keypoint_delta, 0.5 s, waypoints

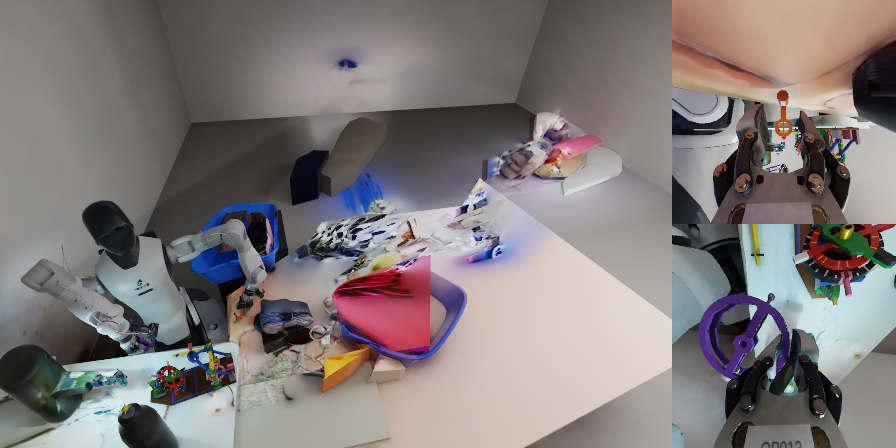R -879 1375 822, 10 99 4, 26 1 -97, 10. L -541 1612 1219, -35 82 -45, 79 0 -61, 41. Camera 1658, 0 62 78, 100 0 0

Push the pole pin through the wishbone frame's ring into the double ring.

R500500500502500491497500510 L485532483503499496496499501
